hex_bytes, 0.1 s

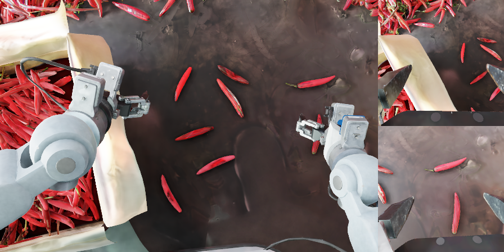R 320 1109 196, 3 83 55, 100 1 -6, 101. L -135 924 226, 16 83 53, 96 0 -29, 101. Camera 1242, 0 99 15, 100 0 0

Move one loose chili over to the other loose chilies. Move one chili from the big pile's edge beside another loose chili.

7F580C80D7F37F181C0008158358427FA7E5808000
